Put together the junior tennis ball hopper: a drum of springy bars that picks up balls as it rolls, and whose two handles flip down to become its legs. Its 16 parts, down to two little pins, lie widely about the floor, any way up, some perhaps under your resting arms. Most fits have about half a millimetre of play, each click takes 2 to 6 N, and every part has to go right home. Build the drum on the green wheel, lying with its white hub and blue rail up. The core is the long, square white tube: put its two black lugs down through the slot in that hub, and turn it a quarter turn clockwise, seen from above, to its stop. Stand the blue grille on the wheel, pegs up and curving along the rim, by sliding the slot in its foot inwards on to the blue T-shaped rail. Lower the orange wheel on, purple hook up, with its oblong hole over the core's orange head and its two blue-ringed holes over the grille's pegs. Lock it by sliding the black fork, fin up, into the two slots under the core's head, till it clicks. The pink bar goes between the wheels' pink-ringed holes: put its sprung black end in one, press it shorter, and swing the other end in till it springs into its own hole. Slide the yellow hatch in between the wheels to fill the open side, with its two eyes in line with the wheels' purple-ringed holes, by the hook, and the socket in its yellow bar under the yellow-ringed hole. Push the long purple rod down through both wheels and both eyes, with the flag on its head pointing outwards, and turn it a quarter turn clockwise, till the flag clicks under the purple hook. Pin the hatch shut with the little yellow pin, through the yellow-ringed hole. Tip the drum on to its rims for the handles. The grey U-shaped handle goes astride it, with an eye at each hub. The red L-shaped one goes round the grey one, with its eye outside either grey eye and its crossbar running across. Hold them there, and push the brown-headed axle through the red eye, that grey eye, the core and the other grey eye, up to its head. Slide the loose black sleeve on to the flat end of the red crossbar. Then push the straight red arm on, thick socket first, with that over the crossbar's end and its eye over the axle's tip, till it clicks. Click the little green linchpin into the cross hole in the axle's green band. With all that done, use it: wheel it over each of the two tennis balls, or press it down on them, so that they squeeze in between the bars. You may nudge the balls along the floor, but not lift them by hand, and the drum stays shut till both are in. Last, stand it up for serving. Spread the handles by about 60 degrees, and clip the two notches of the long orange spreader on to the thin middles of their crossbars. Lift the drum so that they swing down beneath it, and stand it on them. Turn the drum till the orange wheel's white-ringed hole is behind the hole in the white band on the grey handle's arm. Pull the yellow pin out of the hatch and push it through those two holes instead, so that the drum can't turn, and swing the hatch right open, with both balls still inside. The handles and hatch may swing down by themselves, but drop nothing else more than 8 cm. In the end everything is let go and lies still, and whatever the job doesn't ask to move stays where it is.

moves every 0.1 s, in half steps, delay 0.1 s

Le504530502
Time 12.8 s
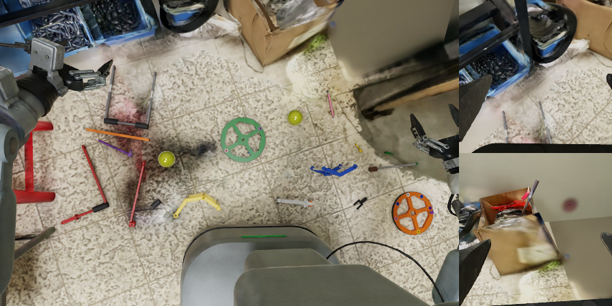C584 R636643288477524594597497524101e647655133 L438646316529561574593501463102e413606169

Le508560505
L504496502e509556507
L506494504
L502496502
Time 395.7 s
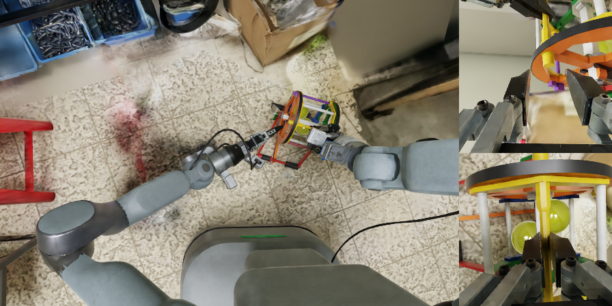C584 R586704283486588545523458588008e635556252 L561701281587511549496599486034e431638213

L507500507
L504498506e500506494
L502498504e499504492
hold
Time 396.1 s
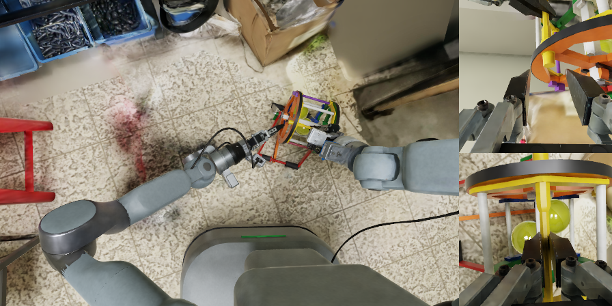C584 R586704283486588545523458588008e635556252 L562701282586510549496599486034e432639213

hold
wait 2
L515504507508500497492
L525506512515500491492
L525512512515500491494
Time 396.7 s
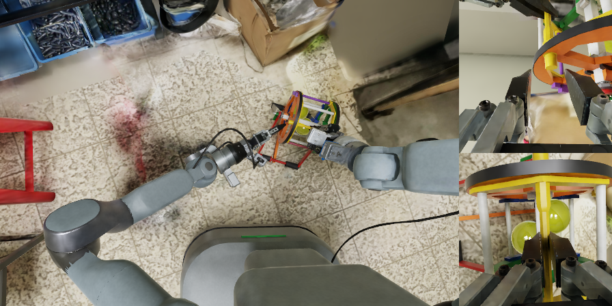C584 R586704283486588545523458588008e635556252 L565700283587504549500600491028e434641213

L509514511510498497500
L507508511
L509502509
L513500509
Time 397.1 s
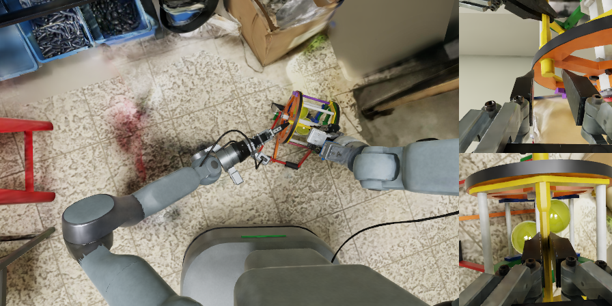C584 R586704283486588545523458588008e635556252 L567702284587501550501600496026e439646215

L511500511
L511500513
L509498511
L505498508500500500474
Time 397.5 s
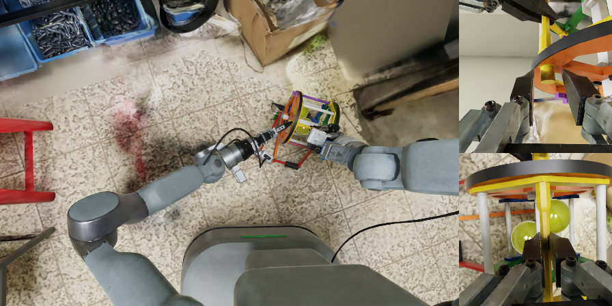C584 R586704283486588545523458588008e635556252 L570702286587501550501600496026e440647216

L502498506500500500474
L500498504500500500485
L500500504500500500489
L500500504500500500489
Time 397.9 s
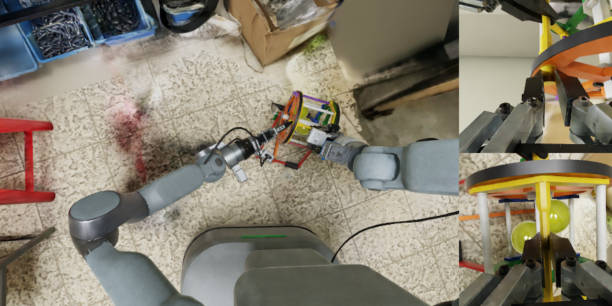C584 R586704283486588545523458588008e635556252 L571702286587501549501600496012e441647217

L500498504500498500489
hold
hold
hold
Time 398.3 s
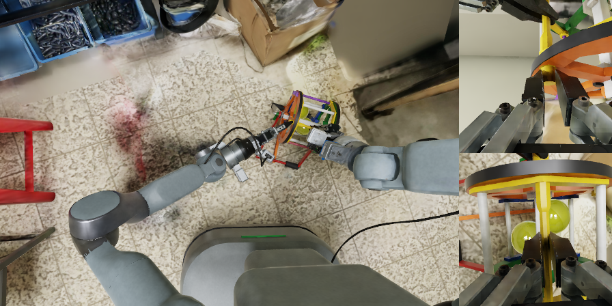C584 R586704283486588546523458588008e635556252 L571702286587501550501600495012e441647217

hold
L494500504
L490500503
L486500505
L483500507
L477502508
L471502512
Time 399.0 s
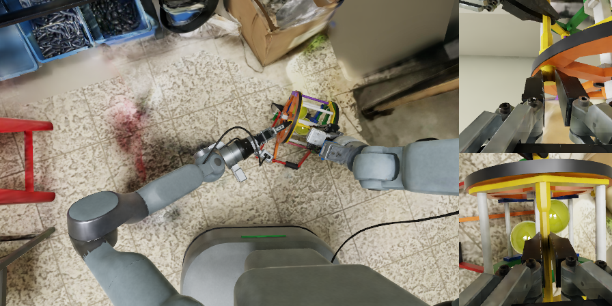C584 R585704283485588545523458588008e635556252 L570702286587501549502600495012e440646216

R504502500 L467502513
R504500500 L467502513
R504500500 L469502514
R504502500 L467502513
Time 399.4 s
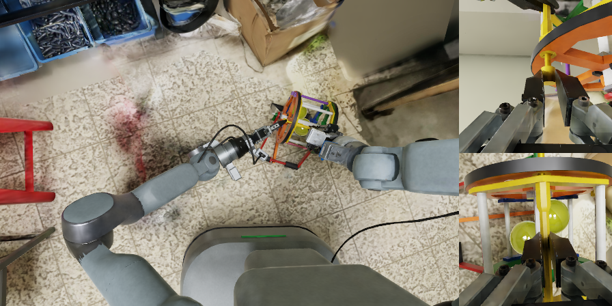C584 R584704283485588545523459588008e635556252 L565702287587501549502600495012e438645216

R508502501 L465502517
R512502501 L463504517
R514504501 L460504521
R516504501 L456504523
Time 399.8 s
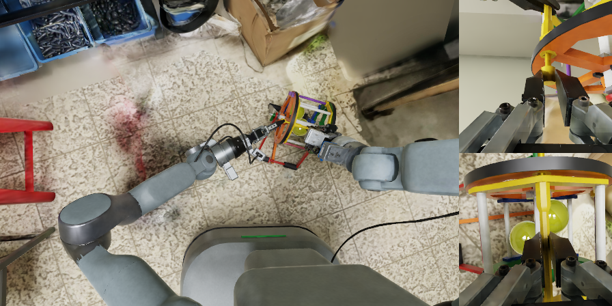C584 R583704283483588545523459588008e635556252 L564701287588500548503600494012e437644215

R520504502 L453512540500496504490
R512504501 L464514549498500506490
L488504555496504506490
L493500566492504505490
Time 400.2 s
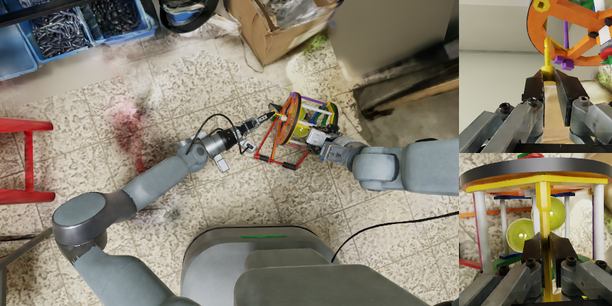C584 R585704283485588545523458588008e635556252 L556703295587504549500600493012e436642216

L494496546496502504490
L496526526e518518505
L499562516496502502490e534536507
L497566516494500502490
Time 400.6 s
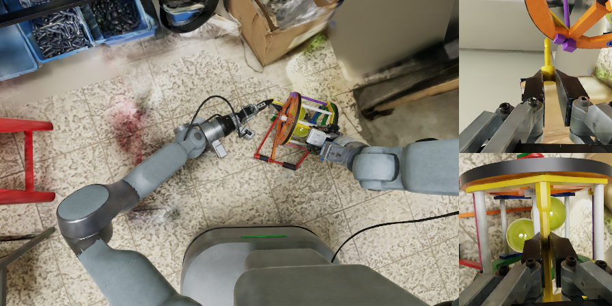C584 R585704283485588545523458588008e635556252 L555708305588507548498599490012e441644220

L495566512
L498574506
L498584500
L494562498
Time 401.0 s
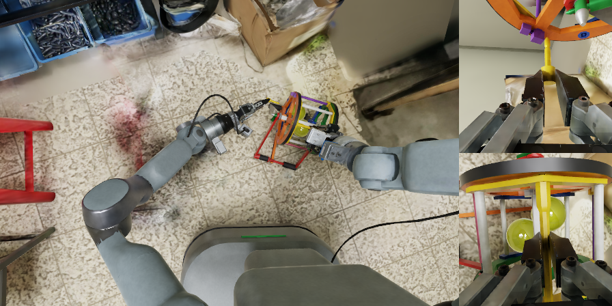C584 R585704283485588545523458588008e635556252 L555718308587506548499599489012e448650222

L494562500496500504490
L498568500
L502572496
L496566496
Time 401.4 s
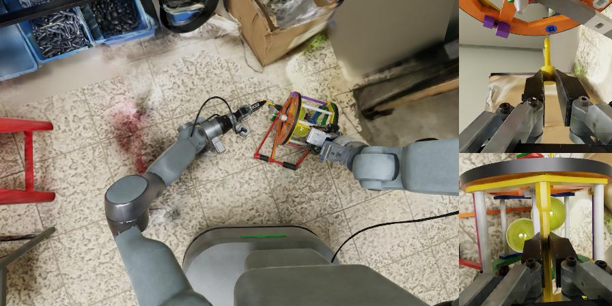C584 R585704283485588545523458588008e635556252 L555730309587507548498599488012e456655224

L492540497
L496534496
L502532494
L509534491
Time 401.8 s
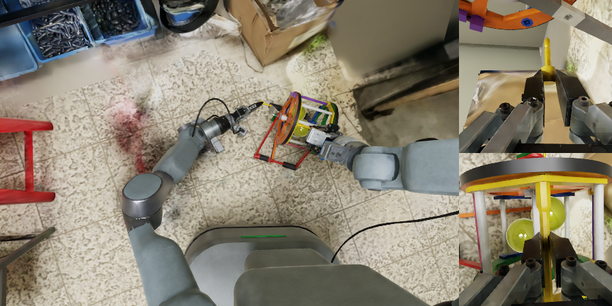C584 R585704283485588545523458588008e635556252 L555738310587508549498599488012e464660225

L503530492
L500524494
L501518492
L509510489
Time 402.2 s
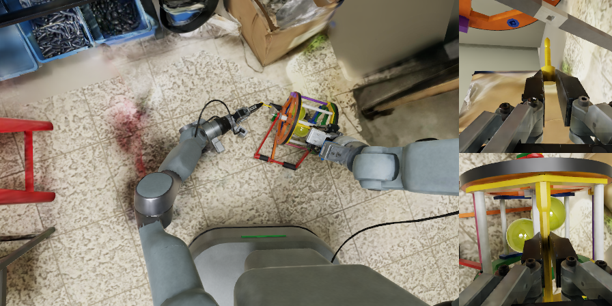C584 R585704283485588545523458588008e635556252 L555741310587508549498599488012e469662225

L513506487
L515504487
L513504489
L515504489
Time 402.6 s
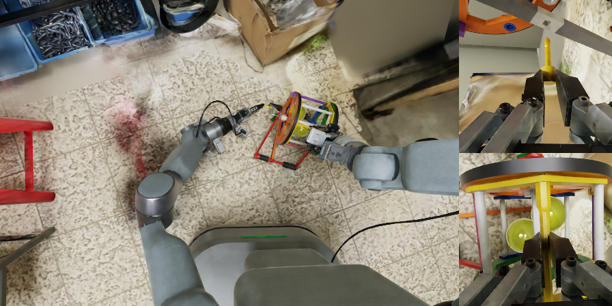C584 R585704283485588545523458588008e635556252 L556742309587508549497599488012e470662225

L513504491
L509504493
L503504492
L501504492
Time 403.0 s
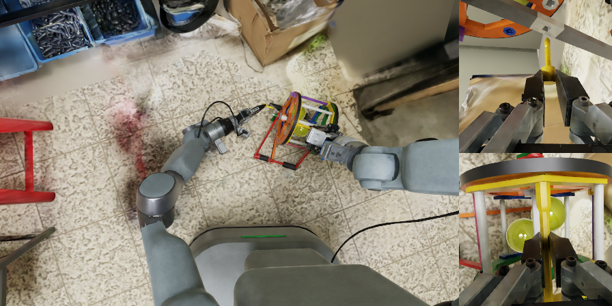C584 R585704283485588545523458588008e635556252 L558742309587508548497599488012e470662225

L503504492
L500504494
L500502494
L500502496
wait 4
R496500500504500498493 L498502496498502500490
R492500499506500496493 L495504492
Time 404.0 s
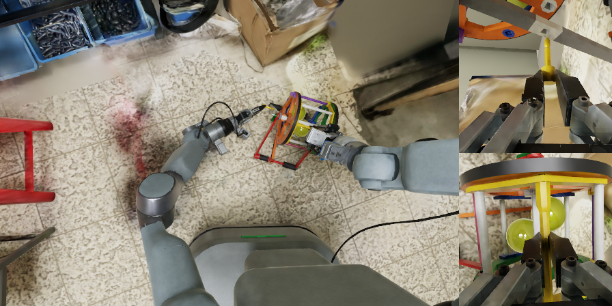C584 R585704283486588546523458588008e635556252 L558742308587509548497599487012e470662225

R489502493506500495493 L491502493498502500490
R483500493506500496493 L490502495
R487500493 L496500498
R491500493
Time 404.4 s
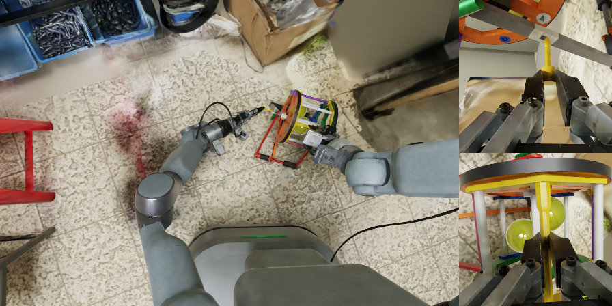C584 R585705284489585551523452585008e632559254 L557743306588509547497599486012e469662225

R493498493
R491498493
R491498493
R492500495
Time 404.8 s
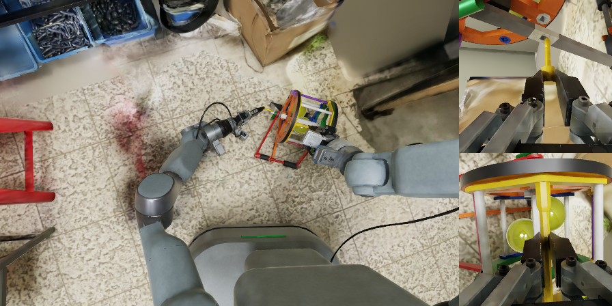C584 R584705283489585551523452585008e632559254 L557743306588509547497599486012e469662225

R494500496
R494500496
R496500496
hold
hold
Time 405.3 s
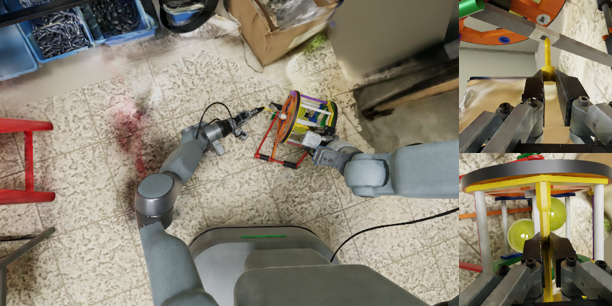C584 R584704283489586551522453585008e632559254 L557743306588509547497599486012e469662225

hold
R500500502496500500493 L502496504498492500490
R500498504494500502493 L505494508500484502490
R502496506 L510492503500490500490
R504498506 L510492497
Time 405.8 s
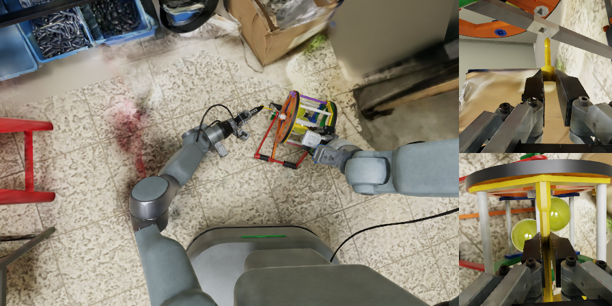C584 R583705282488587548522455587008e632558254 L557743307585511552497599485012e466662223

R504498506 L502496502
R504498506 L498498504
R504498506 L500498504
R504500506 L500498504
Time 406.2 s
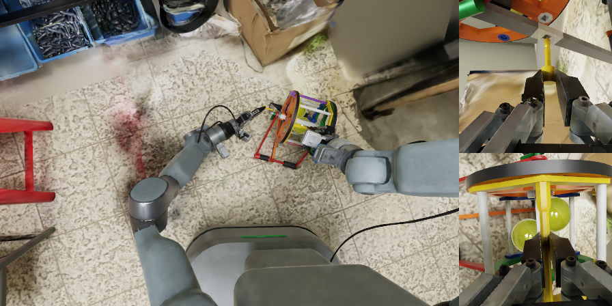C584 R583704282488587548522456587008e632558254 L558742307585510552497599485012e466662223

R502500504
hold
hold
hold
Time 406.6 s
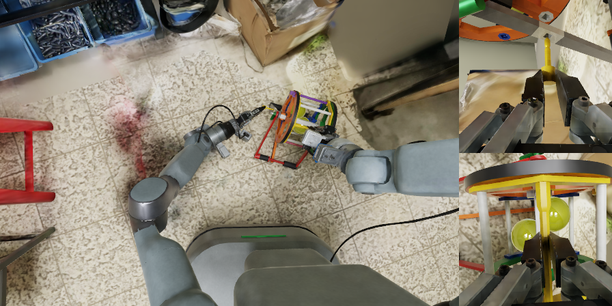C584 R583704283488587548523455587008e632558254 L558742307585510552497599485012e466662223

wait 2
R502500504
R504500506
R502500504
L502500500
L504500498
Re512506497 L506500498
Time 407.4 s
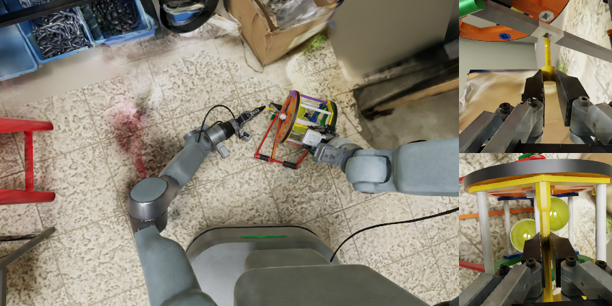C584 R584705283488587548523456587008e633558254 L558742307584510553497599485012e466662223

Re514506497 L508500499
L508500499
L510500497
L512500495
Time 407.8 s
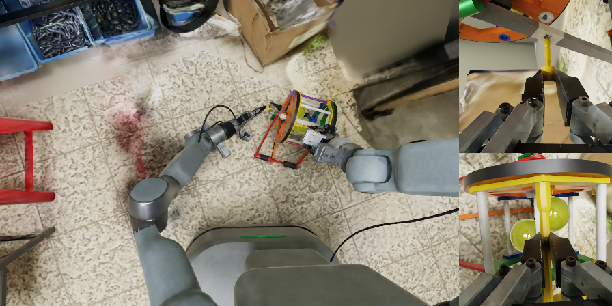C584 R584705283488587548523455587008e634558253 L558742307584510553497599485012e466662223

L517500493
L519500493
L519500493
L519500491
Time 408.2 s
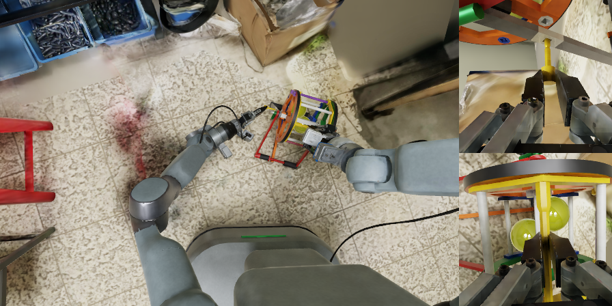C584 R584705284488587548523455586008e634558253 L560742307584510553497599485012e466662222

L517500491
L515500493
L510500495
L508500497
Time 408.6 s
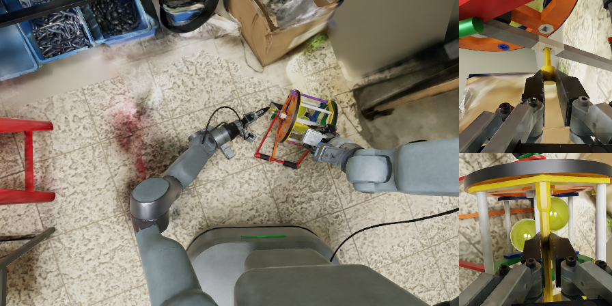C584 R584705284488587548523455586008e634559253 L562742306584510553497599485012e467663222

L506500496
L506500496
L504500496
L504500496
L504500496
L504500496
L504500498
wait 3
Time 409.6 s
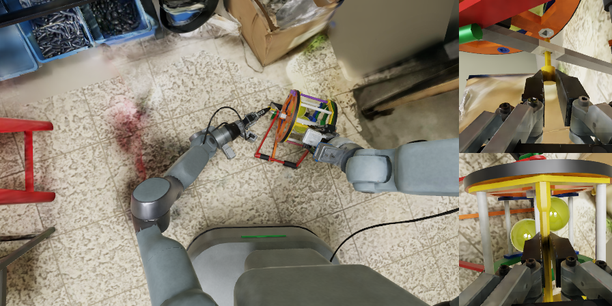C584 R584704284488587548523455586008e634558253 L563742306584510553497599485012e467663222

hold
R502502502496500502493
R504502504492500501493
R504500504 L502500498
R504500502 L506500498
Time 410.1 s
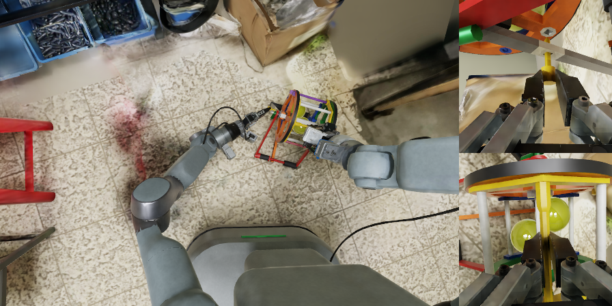C584 R584705284487588545523458588008e635558253 L563742306584510553497599485012e467663222

L506500498
L504500498
hold
hold
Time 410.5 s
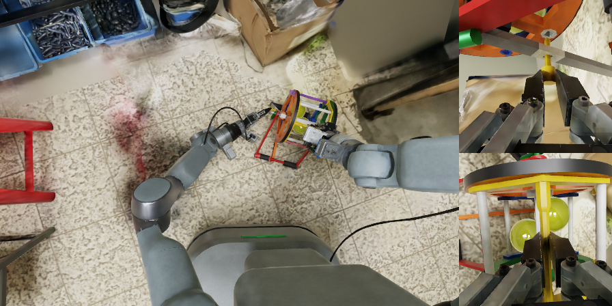C584 R584705284487588545523458588008e635557253 L563742306584510553497599485012e467663222

L502502498
L504502498500500504490
L506502498
L504500498
L502502500
L502502500
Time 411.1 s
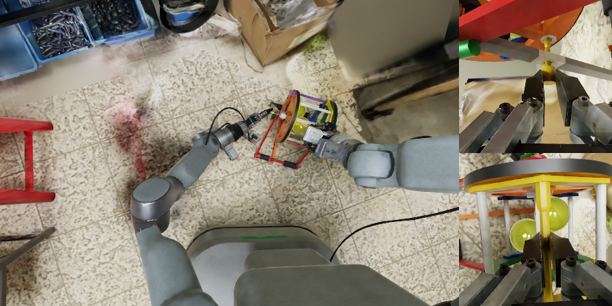C584 R584705284487588545523458588008e635557253 L565742305584511553496599485012e467663222

L506502498
L508502499
L510502497
L508502497
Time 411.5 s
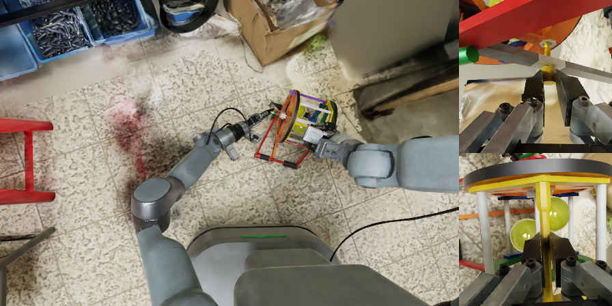C584 R584705284487588545523458588008e635557253 L566742305584511552496599485012e467663222

L504502498
L504502498
L504502498
L504502498
L504502498
L504500498
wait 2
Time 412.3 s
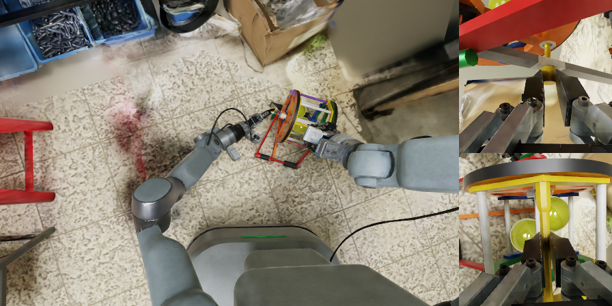C584 R584705284488588545523458588008e635557253 L567742305584511553496599485012e467663222

hold
hold
R500500500500500500514
R500500500500500500506
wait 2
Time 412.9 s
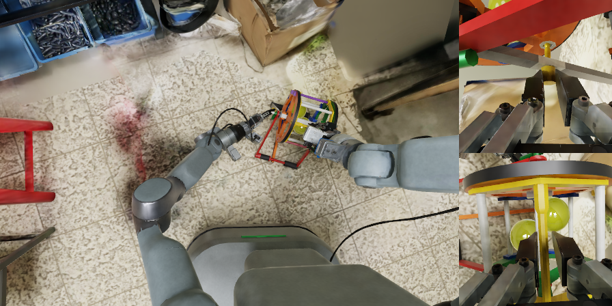C584 R584705284488588545523458588014e635557252 L567742305584512553496599485012e468663222

hold
hold
R502484506494500502500
R505466514488500503500
R510456531490500503500
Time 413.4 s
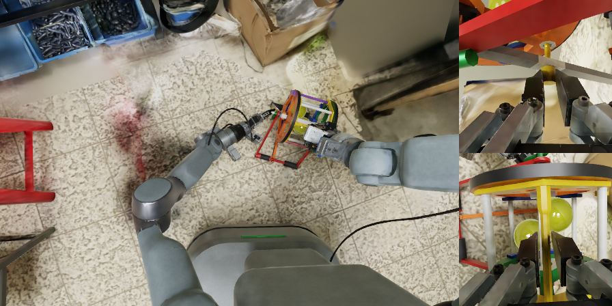C584 R584702284486591540523464590014e636554250 L567742305584512553496599485012e468663222

R511458533490500503500
R513462537490500503500
R513462541490502503500
R514466545490502503500
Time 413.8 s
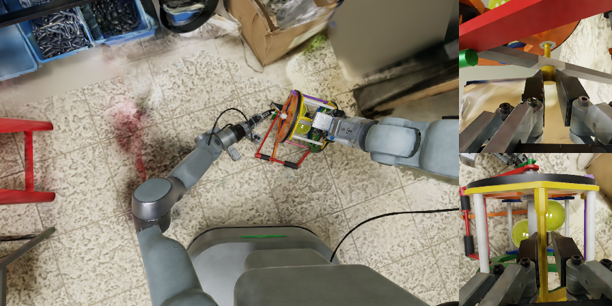C584 R585695289483594530523474594014e638547244 L567742305584512553496599485012e468663222

R514468547490502503500
R516472547490502503500
R516474549490500503500
R518478550490500503500
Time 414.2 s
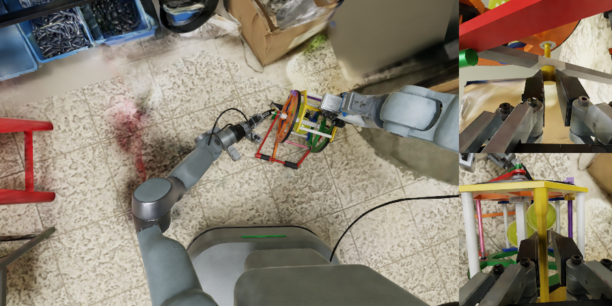C584 R587690296481596522524483596014e638544243 L567742305584512553496599485012e468663222

R516482551490502503500
R516488551490502503500
R516490551490500503500
R516494551488500503500
